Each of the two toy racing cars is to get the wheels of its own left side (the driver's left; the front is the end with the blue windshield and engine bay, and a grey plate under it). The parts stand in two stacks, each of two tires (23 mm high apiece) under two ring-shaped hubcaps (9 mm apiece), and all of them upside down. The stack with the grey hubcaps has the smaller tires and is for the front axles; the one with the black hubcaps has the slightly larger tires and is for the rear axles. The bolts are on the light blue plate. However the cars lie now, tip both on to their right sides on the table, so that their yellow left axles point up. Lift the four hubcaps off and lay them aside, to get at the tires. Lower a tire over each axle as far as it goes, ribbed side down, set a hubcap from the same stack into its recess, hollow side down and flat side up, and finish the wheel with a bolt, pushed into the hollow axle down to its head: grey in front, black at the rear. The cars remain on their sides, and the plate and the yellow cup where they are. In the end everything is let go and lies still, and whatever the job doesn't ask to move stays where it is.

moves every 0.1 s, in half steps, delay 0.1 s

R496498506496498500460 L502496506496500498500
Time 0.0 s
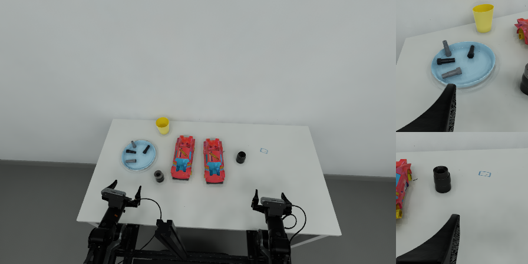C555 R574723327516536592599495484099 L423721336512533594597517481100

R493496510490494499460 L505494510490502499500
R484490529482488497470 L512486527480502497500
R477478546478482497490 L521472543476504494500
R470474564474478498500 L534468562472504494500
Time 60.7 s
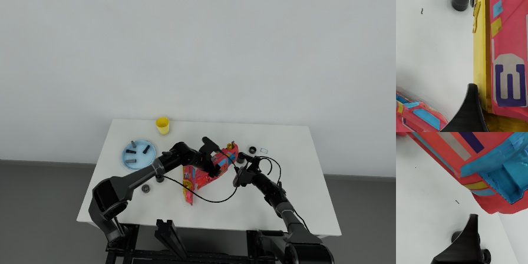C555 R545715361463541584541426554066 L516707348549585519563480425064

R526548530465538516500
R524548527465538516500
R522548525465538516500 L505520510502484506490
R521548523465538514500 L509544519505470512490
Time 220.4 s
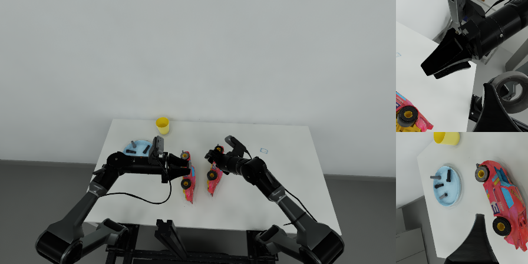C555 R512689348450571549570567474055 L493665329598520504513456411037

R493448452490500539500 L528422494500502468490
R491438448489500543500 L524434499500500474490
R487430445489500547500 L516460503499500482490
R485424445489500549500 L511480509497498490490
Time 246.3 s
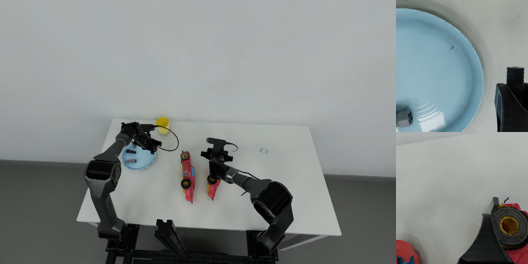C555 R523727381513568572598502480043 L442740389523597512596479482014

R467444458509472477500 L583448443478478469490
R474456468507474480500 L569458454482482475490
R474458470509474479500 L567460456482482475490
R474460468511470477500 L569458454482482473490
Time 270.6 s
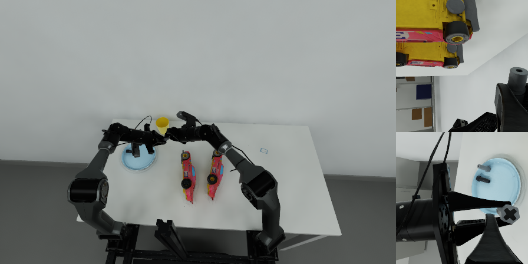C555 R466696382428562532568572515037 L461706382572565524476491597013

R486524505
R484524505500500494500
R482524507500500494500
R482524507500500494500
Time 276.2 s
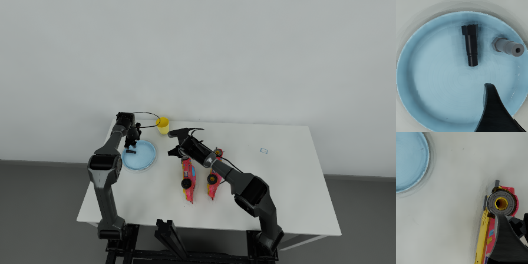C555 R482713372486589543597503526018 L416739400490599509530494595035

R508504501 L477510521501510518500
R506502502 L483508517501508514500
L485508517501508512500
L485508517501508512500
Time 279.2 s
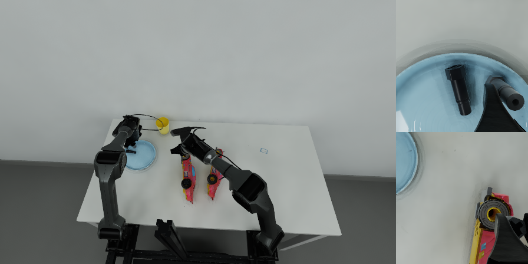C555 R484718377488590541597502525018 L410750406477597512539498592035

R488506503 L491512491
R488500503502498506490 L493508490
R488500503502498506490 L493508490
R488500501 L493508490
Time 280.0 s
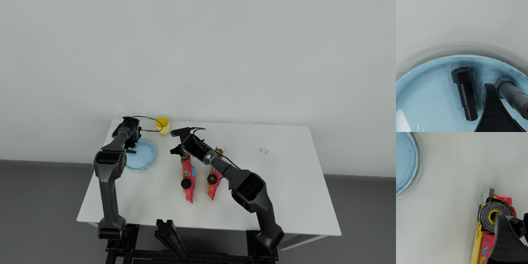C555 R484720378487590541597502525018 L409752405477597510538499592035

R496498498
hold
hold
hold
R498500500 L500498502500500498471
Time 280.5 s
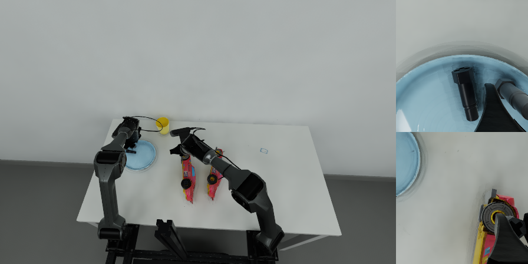C555 R483720378486590541597503525018 L409752405477597510538500593035

L500500500500500498471
R498502500 L500498502500502500484
R498504500 L502500502500500500493
R498506500 L504500502500500498493
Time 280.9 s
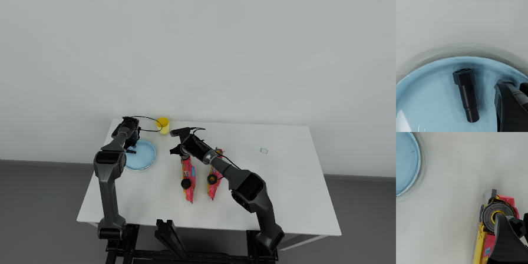C555 R483720378486590541597504525018 L409752405477597510538500593014

R498508498 L502498502500500500493
R498510498 L502498502
R496512500
R498518498
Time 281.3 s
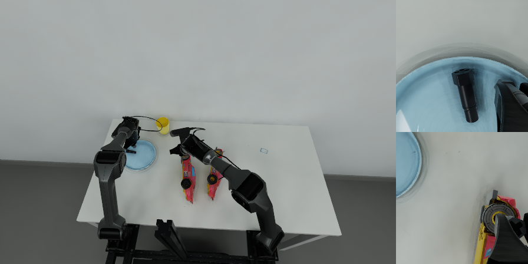C555 R482720378485590542597504526018 L409752405477597510538499593014

R498524498
R498524500
R498522500
R498524500
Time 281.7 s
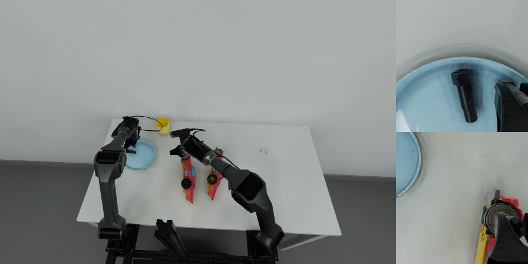C555 R482722378485590541597504526018 L409752405477597510538499593014

R498524500
R498526500
R500526500
R500526500
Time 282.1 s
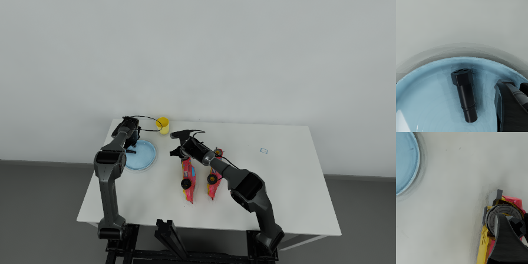C555 R482725378485590541597505525018 L409752405477597510538499593014

R500520500
R500520502
R500522502
R500524502
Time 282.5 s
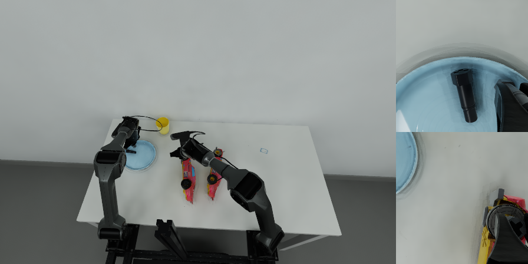C555 R482727378485590541597505525018 L409752405477597510538499593014

R500522502
R500520502
R500514500
R502510500
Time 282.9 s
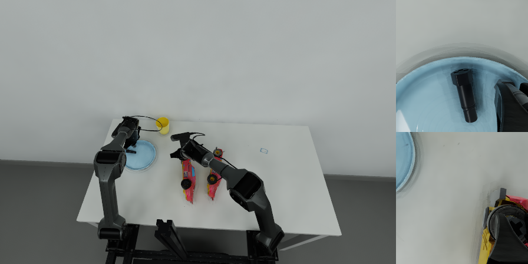C555 R482730378485590541597505525018 L409752405477597510538499593014

R502508500
R500506502
R500506502
R502506502
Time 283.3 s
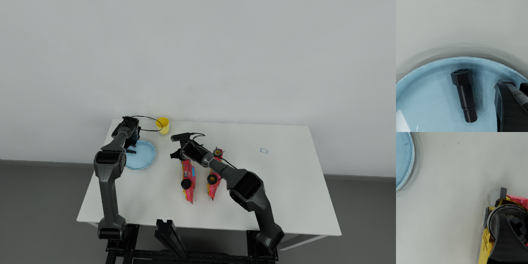C555 R482730378485590541597505525018 L409752405477597510538499593014

R500506500
R500506500
R500504500
R502504500
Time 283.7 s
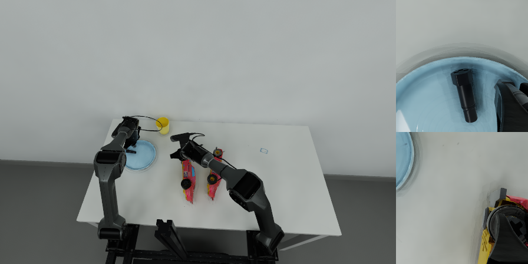C555 R482730378485590542597504525018 L409752405477597510538499593014

R502504500
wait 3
R500502500498498498514 L500478498
R500502500498498498512 L500454498
R500502500498500500509 L509450489503500492490
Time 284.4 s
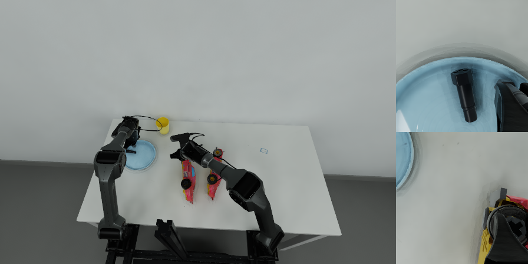C555 R482731378486590542597504525024 L409751405477597510538499593014

L519452481505500486490
R502486496 L538450466508498473490
R503474492 L547450449510498465490
R503472492 L541460455508498469490
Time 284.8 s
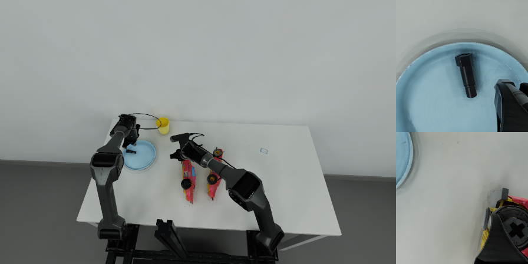C555 R482731378486590541597503526029 L411744403482598511537496593014

R503454484494502506508 L549454455512498465490
R501436478491504515508 L557448448516496461490
R498434474485506523505 L561444442515496457490
R500442472480510527500 L563442444517496457490
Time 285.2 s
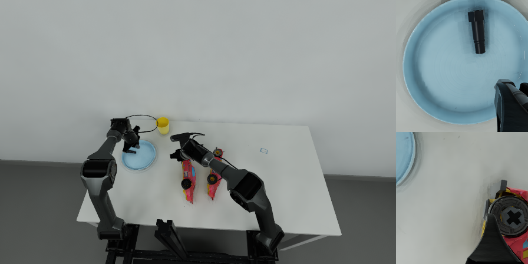C555 R482727375485592537597506524036 L420736393504599516533483593014

R501456480482510525500 L549452457514496465490
R501462478480510525500 L549456457514496467490
R499462478480510527500 L549454453514496465490
R501464480482508525500 L545458457514496469490
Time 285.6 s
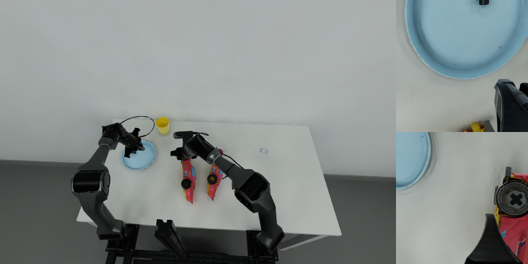C555 R481723371475593528596521517037 L428728385523595523526472592014

R501464478480508525500 L547456455514494467490
R500466474478508527500 L551454453516494465490
R503468476479508523500 L545458457514494469490
R501466476478508525500 L547456455514496467490
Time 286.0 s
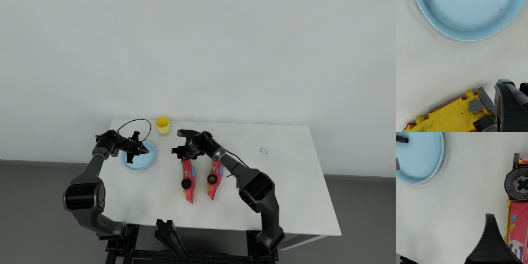C555 R481719368464591518593535509037 L436722377538588529518462591014

R500464474476510528500 L549456453514494465490
R501466478480508525500 L543460457514494469490
R501466476480508525500 L547458455514494467490
R499464476478508527500 L549456451516494465490
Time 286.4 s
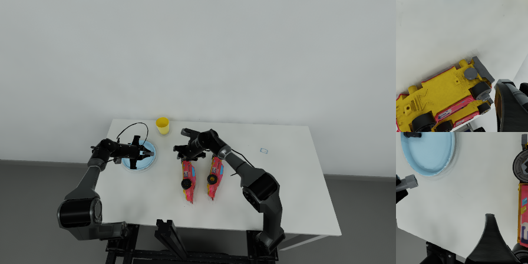C555 R480716365453588509588547499037 L443715370552578535508454588014

R501466478480508525500 L541462457514494469490
R499462478478508527500 L543460455514494467490
R499460476478508527500 L545456451514494465490
R499464478482508525500 L539464457512494469490
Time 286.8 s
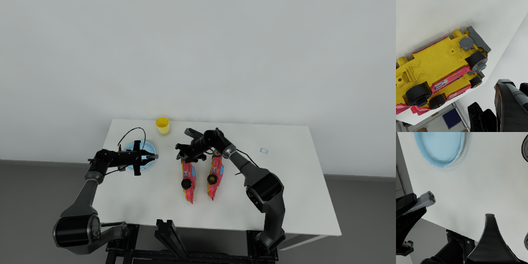C555 R480713362442582501581557488037 L451709362563565542498447585014

R499462476480508525500 L541460453514496467490
R499458476476508530500 L545458449516494463490
R499462480480506525500 L535464458512496469490
R499458478478508527500 L537460452512496465490
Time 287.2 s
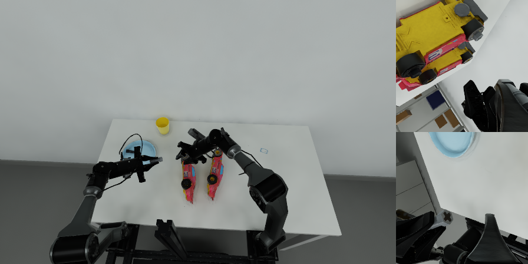C555 R479710359434575496573564477037 L456704356571552548487443581014

R496456474476510532500 L541456445514496463490
R499462480482508525500 L533468454512498471490
R499460480480508527500 L524474464508500475490
R499456478476508530500 L514478475507498480490
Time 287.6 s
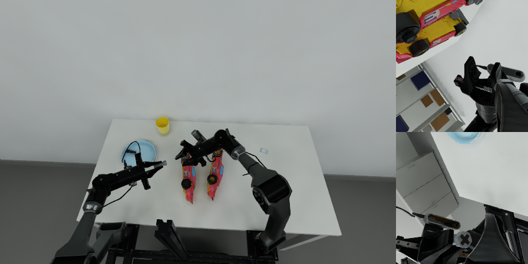C555 R478705356423563491562570463037 L462697347578534552474442577014

R498450474470510536500 L511486481505498486490
R496446472468510538500 L509490485503500490490
R496444472468510540500 L505496492
R496444474470510538500 L502498494
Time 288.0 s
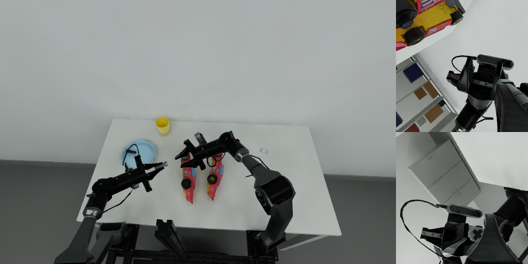C555 R478702353414550487549571450037 L463695345580528554470442575014

R499454482480508529500 L502498494
R493462484485506523500 L502498494
R489468487489506521500 L502500496
R487472487491504519500
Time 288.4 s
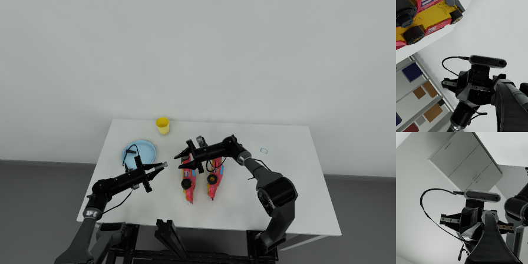C555 R476697350407534486534569436037 L463695345580527554469442575014

R489474489495502514500
R487478489497500510500
R485482491499500508500
R483486491500500506500
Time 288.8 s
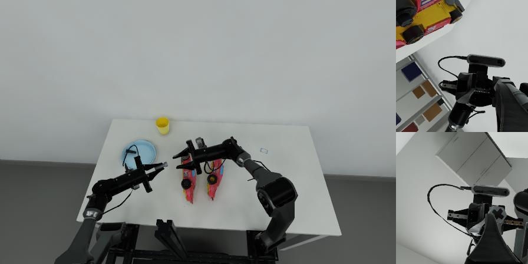C555 R475695349405528487530568433037 L463695345580526554468442575014

R484490493
R488492497
R494492500
R498492502
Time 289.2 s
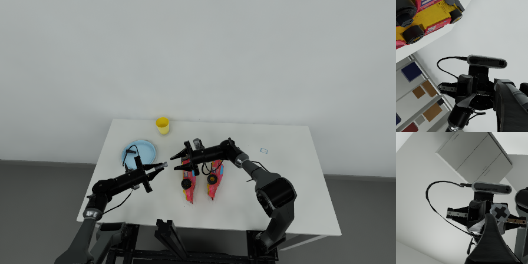C555 R473695348405527486529569433037 L463695345580526554469442575014

R498492502
R498492502
R498492502
R498492502
R498494500
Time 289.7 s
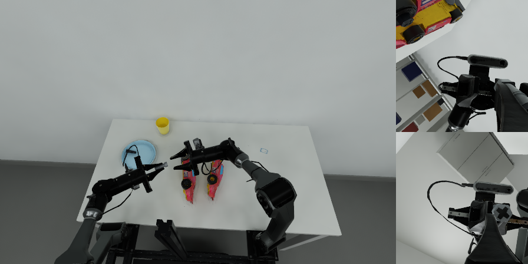C555 R472694348405527487529569433037 L464695345580526554469442575014

hold
hold
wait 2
R490500499
R480504499
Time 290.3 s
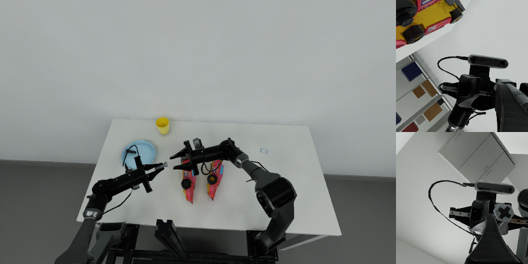C555 R472694348404526487528569433037 L464695345580526554469442575014

R476504499
R482504501
R484504503
R484504503
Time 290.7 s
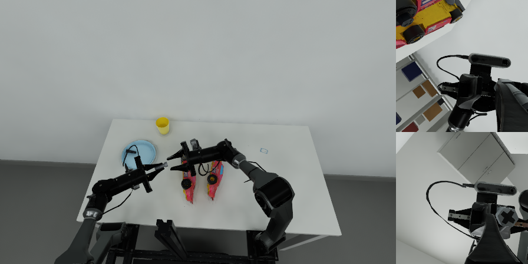C555 R469695347404526487528569433037 L464695345580526554469442575014

R482504503
R480504503
R480504503
R486502503
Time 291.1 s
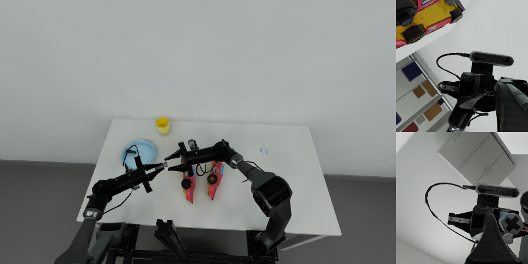C555 R466695347404526487528569433037 L464695345580526554469442575014

R494502502
R498502502
R498500504
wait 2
R500502502500500498471
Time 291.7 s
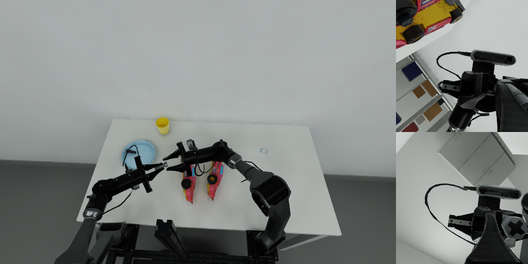C555 R465695348404526487528569434037 L464695345580526554469442575014

R500502502500500498471
R500500500500500500484
R500500500500500500490
R500500500500500500490
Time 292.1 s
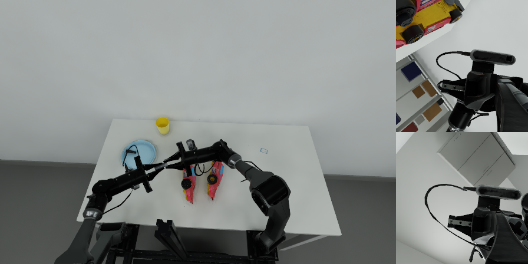C555 R465696348404526487528569434019 L463695345580526554468442575014

R500500500500500500490
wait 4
L502500500500500502519
L500500500500500502519
L500500500500500500514
L496500504
L496500502
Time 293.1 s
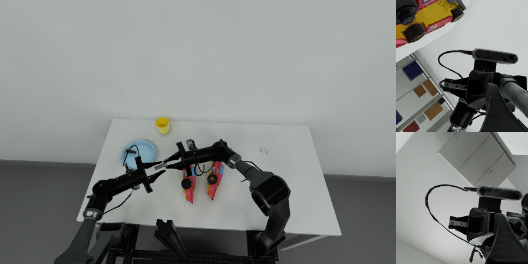C555 R465696348404526487528569434020 L464695344580526553469442575031

L496500502
L498500502
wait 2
R512498503500500498490 L490496497
R524496504502500496490 L480492493
R541502509509500485490 L468500494496500506505
R557504512515498477490 L460508494491502515505
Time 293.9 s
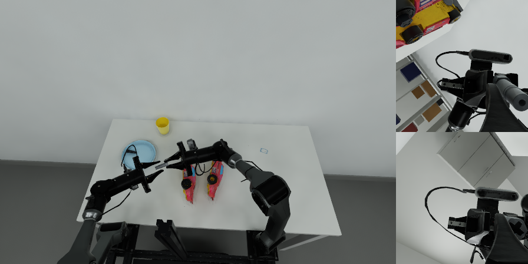C555 R466696348405528488529569433020 L461695344579526555468441574032

R563510514522496469490 L455522517486504527500
R563514516524496464490 L452534537482504535500
R547510509518496473490 L466528536486504527500
R545512511516496473490 L463536542484502527500
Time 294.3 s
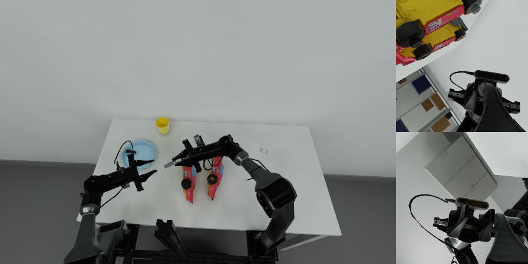C555 R475698352411544491540570441020 L455697347575540552477442578035

R547514513518496469490 L457540551482500531500
R541510511516496473490 L461534549486498527500
R545510511518498471490 L455540553486498531500
R549512513520498469490 L451544555484498533500
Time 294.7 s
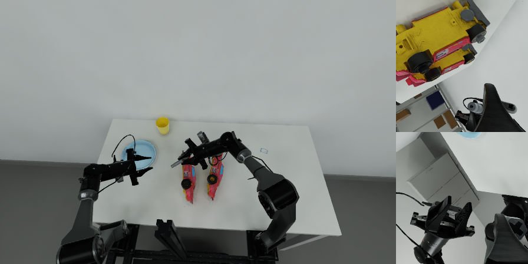C555 R481701354418557494552568448020 L449703353569556546486447584035

R545510511516498473490 L457538551486500529500
R547510515518498471490 L453542553484498531500
R549512517518498469490 L451544557484500533500
R545510515518498473490 L455540553488500531500
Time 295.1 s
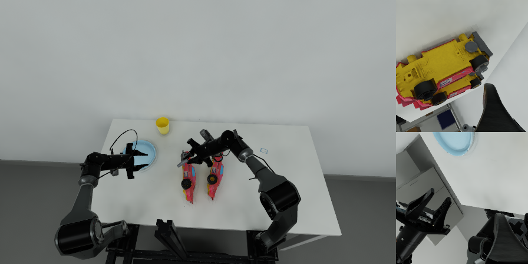C555 R486703356426568498561565454020 L443709359561568541494453588035

R547510515518498471490 L453544555488500533500
R549508515520498469490 L449548557486500533500
R545506513518500471490 L455542555488500531500
R545506515518498469490 L451546557488500533500
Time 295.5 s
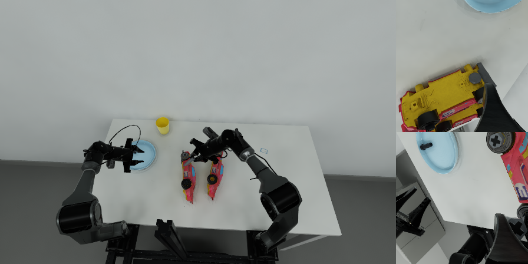C555 R492705359438578505571559461020 L436716366549581533502461592035

R545508515518498469490 L450548559486500535500
R543506513516498471490 L455544555488500531500
R545506515518498469490 L453546555488500533500
R547504517520498467490 L452550559488500535500
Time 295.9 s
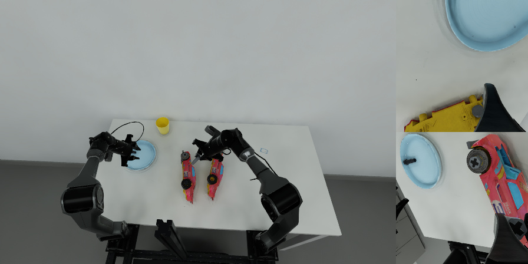C555 R499707362451587511580550467020 L428723374534591525509470595035

R543502517518498471490 L455546555490500531500
R545502519518500469490 L453548557490500533500
R547502521520500469490 L451550557490502535500
R545502517518500471490 L457546553490502531500
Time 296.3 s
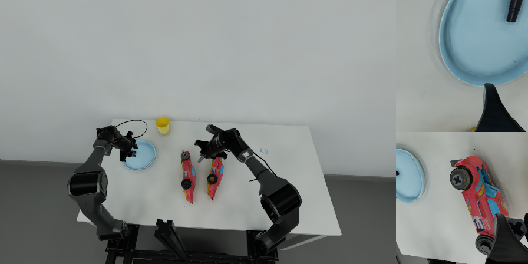C555 R506709365467592520588538473020 L420732382517597517514481597035

R547500521520498469490 L455548553488502533500
R548502523520498467490 L455550551488502533500
R543502521518500471490 L461546545488502531500
R548502523520500469490 L468538534490502527500
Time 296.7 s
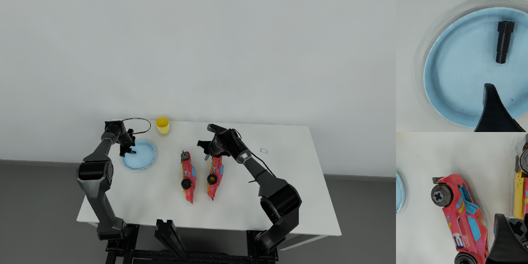C555 R511710368480594527593527477020 L413739390502599512517488598035

R550502525520500467490 L476530528493500520500
R544502523518500471490 L483522523495500516500
R536502524517500477490 L491514515497500510500
R527506522513500481490 L497508508498502506500
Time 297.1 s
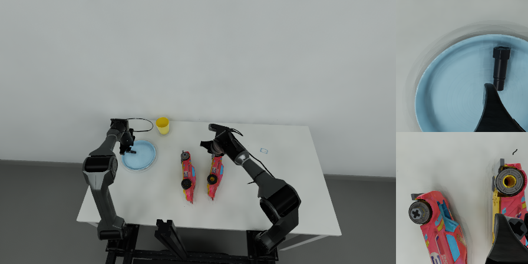C555 R518711372496593536597512479019 L408744394489599507518495598035

R523508521511498485490 L500504506
R519508519509498487490 L502502506
R517510517507500490490 L502502506
R513512517505500492490 L502502506
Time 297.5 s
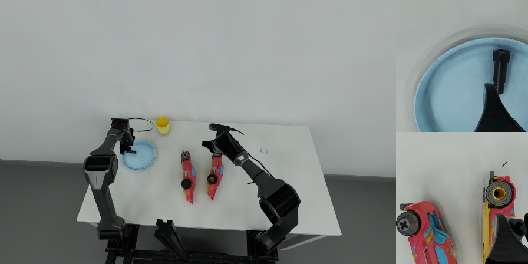C555 R521711374501592540598507480019 L408745394489599506518496598035

R511512517504500494490 L502504504
R509514517 L502504502
R509510513
R511504511
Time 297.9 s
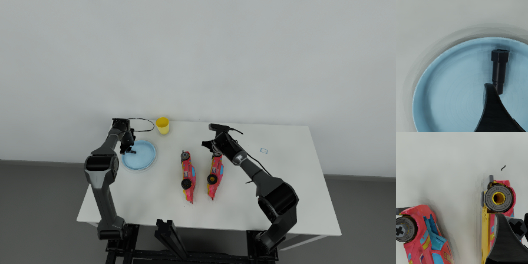C555 R522713376503591541598505481019 L408745395488599506519496598035

R511502509
R510502507
R510502507
R510502507
R508502505
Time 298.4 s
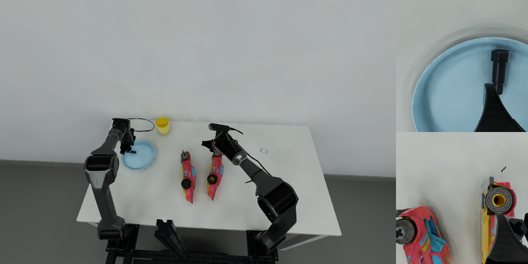C555 R522713377504591542598505480019 L408745395488599506519496598035

R506502504
hold
hold
hold
